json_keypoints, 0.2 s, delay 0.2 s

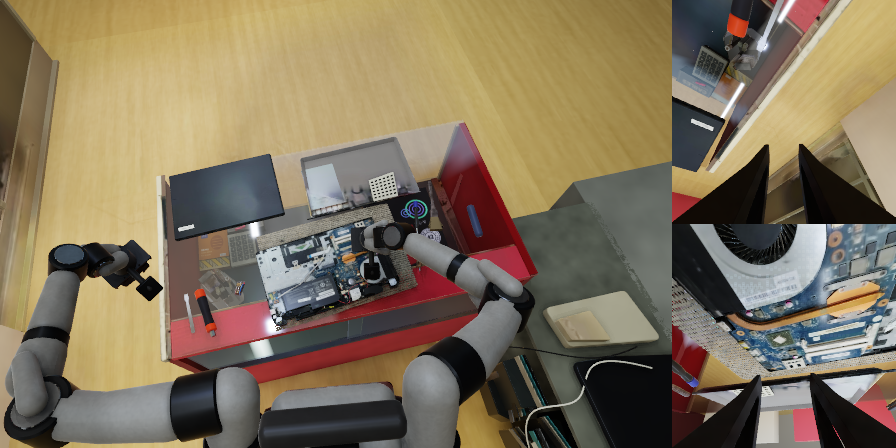R 501 -114 76, 42 0 -91, 1 100 0, 39. L 380 477 212, 11 13 -99, -73 68 1, 23. Camera -15 -18 1162, 47 -1 -88, -5 -100 -2
{"right": {"points": [451.1, -113.9, 184.6, 500.9, -143.6, 75.5, 501.5, -84.9, 75.5]}, "left": {"points": [366.8, 461.8, 330.4, 364.6, 492.2, 212.4, 396.1, 462.6, 212.1]}}

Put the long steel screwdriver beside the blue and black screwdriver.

{"right": {"points": [478.1, -164.1, 184.9, 526.8, -194.0, 76.0, 529.7, -139.9, 75.9]}, "left": {"points": [366.9, 461.9, 330.5, 364.5, 492.2, 212.4, 396.2, 462.4, 212.1]}}
